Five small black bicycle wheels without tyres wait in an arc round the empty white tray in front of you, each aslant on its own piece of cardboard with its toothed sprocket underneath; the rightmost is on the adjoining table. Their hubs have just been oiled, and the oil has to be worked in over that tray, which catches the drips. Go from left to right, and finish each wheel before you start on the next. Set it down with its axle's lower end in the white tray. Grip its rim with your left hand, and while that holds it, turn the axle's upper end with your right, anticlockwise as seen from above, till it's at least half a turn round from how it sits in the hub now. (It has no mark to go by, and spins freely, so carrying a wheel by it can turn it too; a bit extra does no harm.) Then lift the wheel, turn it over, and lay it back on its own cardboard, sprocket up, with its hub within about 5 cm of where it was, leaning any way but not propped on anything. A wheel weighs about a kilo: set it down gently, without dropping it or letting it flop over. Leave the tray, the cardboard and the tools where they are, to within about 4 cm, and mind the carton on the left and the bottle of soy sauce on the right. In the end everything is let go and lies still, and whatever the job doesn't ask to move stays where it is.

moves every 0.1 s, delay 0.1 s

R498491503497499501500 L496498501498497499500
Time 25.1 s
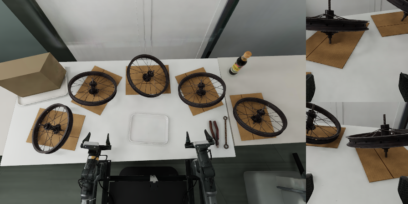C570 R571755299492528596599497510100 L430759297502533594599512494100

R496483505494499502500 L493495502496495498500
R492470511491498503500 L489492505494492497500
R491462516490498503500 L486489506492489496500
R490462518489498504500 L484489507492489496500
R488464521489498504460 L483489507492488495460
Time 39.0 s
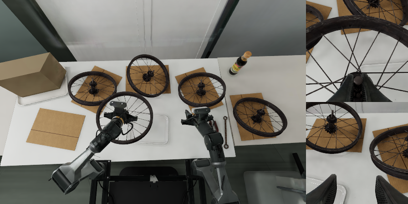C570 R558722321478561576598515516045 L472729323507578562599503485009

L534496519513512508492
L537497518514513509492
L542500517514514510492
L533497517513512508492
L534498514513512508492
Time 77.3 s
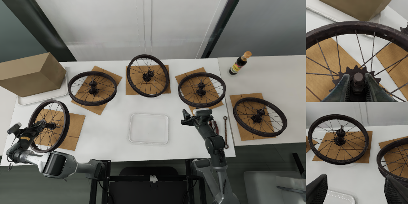C570 R556716320474554580596520518067 L344750311488563577582463543017

R508519503494501494500
R505508502498500496500
R502502501
hold
hold
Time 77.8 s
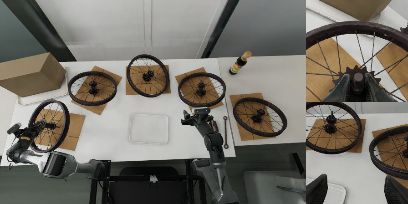C570 R558722320478561576598515516067 L344750311488563577582463543017

hold
L500512500
L499523500
L499521500
L497524500
L497523500
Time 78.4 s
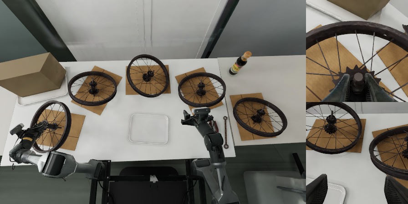C570 R558722320478561576598514516067 L345754311489563577582462543017

L497522501
L498519501
L499517501
L500515501
L501514501
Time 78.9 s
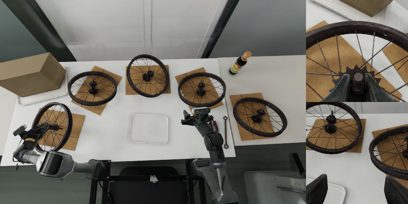C570 R558722320478561576598514516067 L344761311487563576582463544017

L502514501
L502512501
L503511500
L504511500499502498490
L504509500499502498490
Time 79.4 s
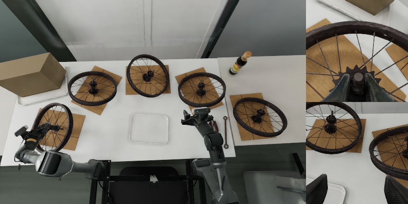C570 R558722320478561576598514516067 L344764310487563576582463544017

L504508500
L504507500
L504506500
L504506500
L504506500
L504505500
L504504500
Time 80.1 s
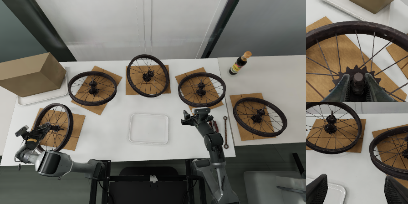C570 R558722320478561576598514516067 L344765310487564576581463544017

L503504500
L503504500
L503504500
L503503500
L502503500
L502503500
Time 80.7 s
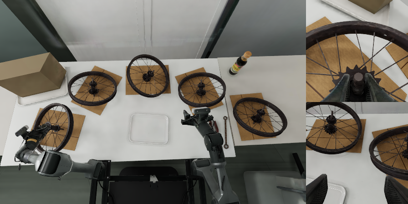C570 R558722320478561576598514516067 L344765310488563576582463544017

L502503500
L502503500
L502503500
L502503500
L501502500
L501502500
L501502500
L501502500
L501502499
L501502500
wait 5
L501501500500500500528
L501501500500500500528
L500502499499500500520
L497504497
L496504496497499502500
L496504496498499502500
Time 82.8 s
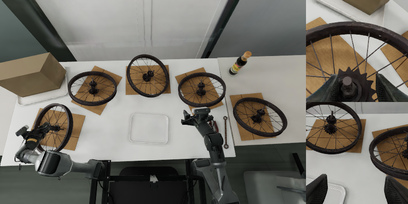C570 R558722320478561576598514516067 L345764311490562578581460542043

L496504496498499502500
L498497489
L500490483
L509476478497502501500
L518464477496504501500
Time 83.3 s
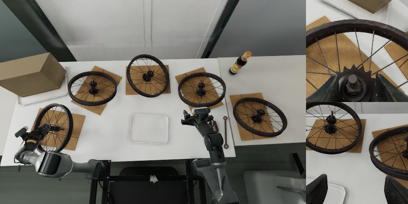C570 R558722320478561576598514516067 L345763308488563576582463544043

L526465493494507502500
L529469509493509504500
L530475520492509505500
L530480527492509505500
L528483530493509505500
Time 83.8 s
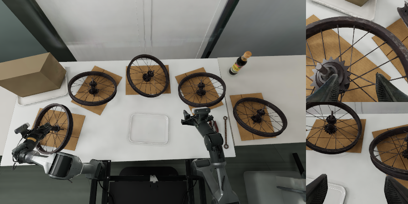C570 R558722320478561576598514516067 L355751309493570571587470539043

L524485531493508506500
L522488533494507506500
L521489534494507507500
L520490535495506507500
L520491535496506507500
